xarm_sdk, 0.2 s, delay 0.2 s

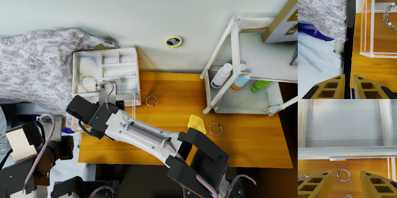R 295 123 106, 58 0 -82, 4 -100 3, 34. L 169 271 123, 45 2 -89, 6 -100 1, 10. Camera 65 -4 776, 35 0 -94, -1 -100 0
right.set_servo_cartesian([295.4, 123.4, 105.9, 178.2, -35.2, 3.6])
right.set_gripper_position(303)
left.set_servo_cartesian([168.6, 270.9, 123.4, 179.5, -26.6, 3.9])
left.set_gripper_position(87)

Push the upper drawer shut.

right.set_servo_cartesian([295.4, 125.0, 111.0, 178.9, -34.9, 3.3])
right.set_gripper_position(307)
left.set_servo_cartesian([168.5, 270.8, 123.2, 179.5, -26.6, 3.9])
left.set_gripper_position(89)
